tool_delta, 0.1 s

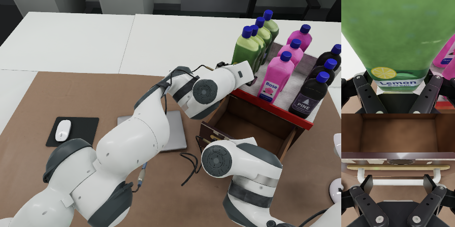R 217 753 395, 35 80 49, 81 0 -59, 88. L 268 628 681, 53 44 73, 81 1 -59, 81. Camera 924, -1 80 60, 100 1 0

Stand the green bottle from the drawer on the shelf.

R501502497500500500500 L498502500500500500481
